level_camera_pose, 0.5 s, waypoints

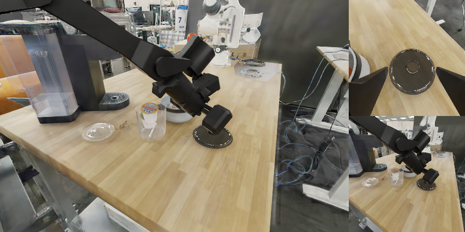R 100 257 420, 56 74 36, 54 0 -84, 85. Camera 325, 0 51 86, 100 -1 0
R525564355556574536554500416085

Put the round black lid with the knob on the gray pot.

R528566356557574536553500416071
